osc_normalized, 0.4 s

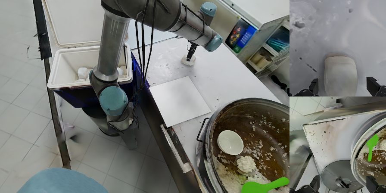R 378 -370 684, 48 -2 -88, 1 100 -2, 88. L 525 596 314, 0 0 -100, 67 75 0, 87. Camera 62 2 1009, 12 47 -88, 97 -24 0

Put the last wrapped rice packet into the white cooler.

[0.000, 0.000, 0.000, 0.000, 0.000, 0.000, -1.00, 0.002, 0.000, -0.072, 0.000, 0.000, 0.000, -0.99]
